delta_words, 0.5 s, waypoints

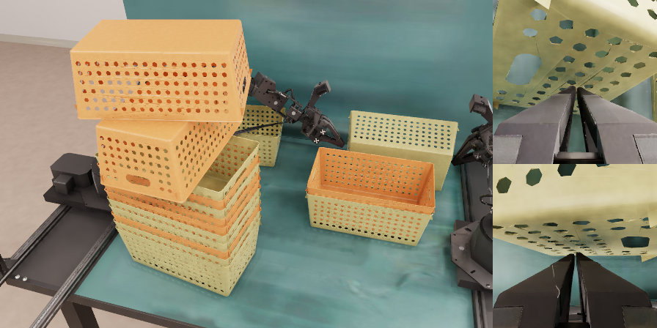R 525 727 954, -66 73 16, 36 12 92, 0. L 238 719 1043, 82 48 -30, -18 -29 -94, 0. Camera 807, -2 60 80, 100 4 0

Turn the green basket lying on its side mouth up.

R left 22 up 2 away 2 tipaway 1 L right 20 down 4 near 22 tipaway 1 cw 2 tipright 1
